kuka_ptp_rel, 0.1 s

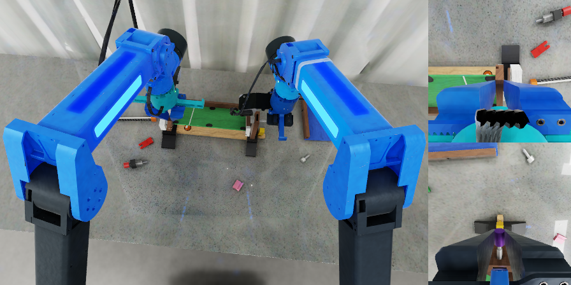R joints 14 140 119 -67 0 -75, 467 -148 118, 1 -1 -100, -100 6 -1, 13. L joints -15 137 118 -70 0 -11, 450 119 145, 1 -1 -100, 7 100 -1, 10. Camera 138 -2 750, 38 2 -92, 4 -100 0

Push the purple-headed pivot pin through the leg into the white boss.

R: GRIP(0.0)
L: GRIP(0.0)
